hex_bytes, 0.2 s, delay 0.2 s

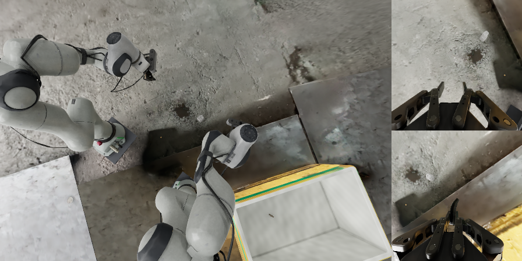R 182 967 87, -2 100 0, 96 2 -29, 17. L -258 998 507, 26 97 -1, -3 0 -100, 54. Camera 1274, 0 99 16, 100 0 0

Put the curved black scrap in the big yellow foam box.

760AB56C080A7FD8C0FEC800800800800800800630
